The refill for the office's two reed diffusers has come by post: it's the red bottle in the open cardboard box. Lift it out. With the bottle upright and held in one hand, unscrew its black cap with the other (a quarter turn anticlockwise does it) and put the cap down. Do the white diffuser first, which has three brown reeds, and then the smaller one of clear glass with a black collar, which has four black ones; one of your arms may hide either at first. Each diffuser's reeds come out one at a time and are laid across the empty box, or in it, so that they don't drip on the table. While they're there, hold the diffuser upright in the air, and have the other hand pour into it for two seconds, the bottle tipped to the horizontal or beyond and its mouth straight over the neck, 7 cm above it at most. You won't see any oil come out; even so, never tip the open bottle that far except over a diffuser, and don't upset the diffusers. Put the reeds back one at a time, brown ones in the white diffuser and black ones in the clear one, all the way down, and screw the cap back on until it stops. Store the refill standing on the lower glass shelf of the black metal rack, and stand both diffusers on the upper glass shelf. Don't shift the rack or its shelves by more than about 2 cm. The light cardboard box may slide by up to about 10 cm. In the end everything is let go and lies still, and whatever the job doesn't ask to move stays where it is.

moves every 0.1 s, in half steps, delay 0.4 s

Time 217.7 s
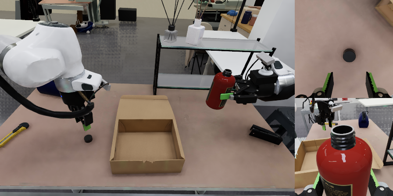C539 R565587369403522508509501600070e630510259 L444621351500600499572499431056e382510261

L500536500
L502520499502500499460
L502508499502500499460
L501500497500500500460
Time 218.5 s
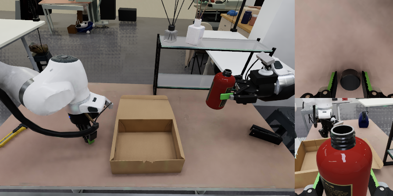C539 R565587369403522508509501600070e630510259 L444641351500600500572500431039e392508270

L499500498500500500470
hold
hold
hold
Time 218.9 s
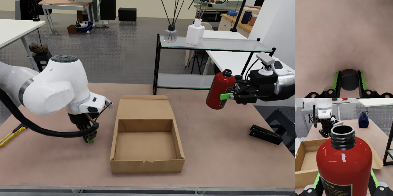C539 R565587369403522508509501600070e630510259 L444640351500600500572500431031e392508269

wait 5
R473498497 L500470500
R445498497500498500490 L500440500
R399498496502496499490 L500390500
R377498499 L500366500
R366498499499498498490 L513356502
R367500498499496498490 L524362505
R370496499 L535368508
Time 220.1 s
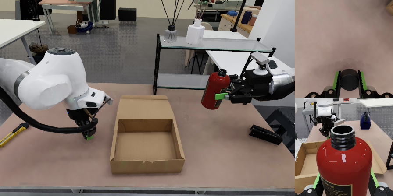C539 R558586368403522507507501600070e629510260 L444632351501600500572499431031e387509265

R369496502500498500490 L539366508
R374496499500498500490 L539364508
R381496502500496500490 L542366508
R403498503 L554372513
